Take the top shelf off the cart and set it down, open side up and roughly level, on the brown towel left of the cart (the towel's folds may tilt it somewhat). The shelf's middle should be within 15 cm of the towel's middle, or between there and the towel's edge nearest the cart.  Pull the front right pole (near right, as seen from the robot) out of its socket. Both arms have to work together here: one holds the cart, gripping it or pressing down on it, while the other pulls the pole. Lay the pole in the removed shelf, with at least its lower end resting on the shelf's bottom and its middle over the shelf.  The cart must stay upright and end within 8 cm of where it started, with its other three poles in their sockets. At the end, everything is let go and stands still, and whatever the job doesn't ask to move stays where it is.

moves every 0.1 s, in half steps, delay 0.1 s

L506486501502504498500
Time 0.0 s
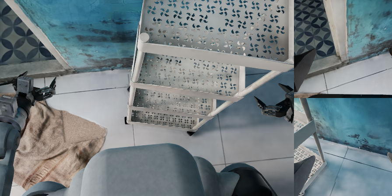C578 R603760317461559571589502546102e604705178 L408756330514558580598503481102e387712179

L514472500504510497500
L526442499509520494500e463444498
L536420500513528492500e457432499
L538410497513532494500
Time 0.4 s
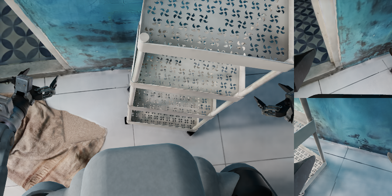C578 R603760317461559571589502546102e604705178 L413748330525553581595500470102e384707179

L538404497515532491500
L536400500515532491500
L537402502515532491500e468468526
L537400504517534491500e465468533
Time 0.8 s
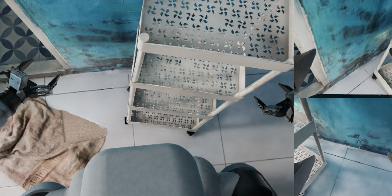C578 R603760317461559571589502546102e604705178 L423728329548542577585497448102e378700181

L536404500515534491500
L535402502515532491500
L537400504517532491500
L539398501515528495500
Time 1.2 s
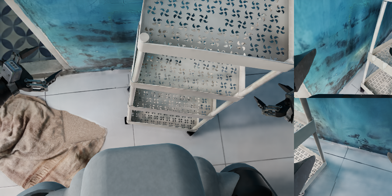C578 R603760317461559571589502546102e604705178 L432708328569530565569498428102e371694189

L541398501513524502500
L546394496512520508500
L548390494512518510500
L551388491512516512500
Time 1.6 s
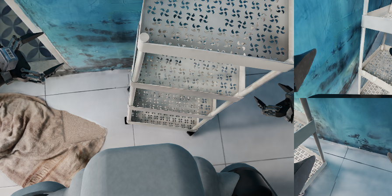C578 R603760317461559571589502546102e604705178 L441687328579526555556505417102e365688200

L551390491512516512500
L551388491512516512500
L549390491512516512500
L547388492512516512500
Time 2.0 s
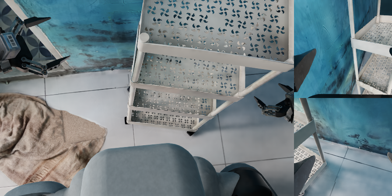C578 R603760317461559571589502546102e604705178 L452665326583529548545515412102e361677211

L547390492510514512500
L546390494512514512500
L548388494512516512500
L546388494512514512500
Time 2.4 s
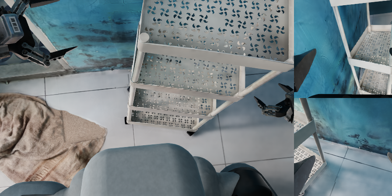C578 R603760317461559571589502546102e604705178 L462644324585533540533524409102e359660222

L546386494512514512500
L555402488506516513500
L561420487500514514500
L564456483495512515488
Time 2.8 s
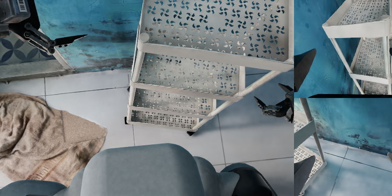C578 R603760317461559571589502546102e604705178 L473624321586540532520531407102e364639232

L565482478489510516488e546406516
L563498477487510517491e548410510
L562504481487508519487
L564506481485508517489
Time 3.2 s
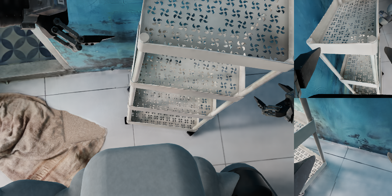C578 R603760317461559571589502546102e604705178 L487621316583552521509525404089e373621237

L565508476485510517492
L540504485492506510500e550440493
L542504486492506510489e557434488
L550506485486506515489
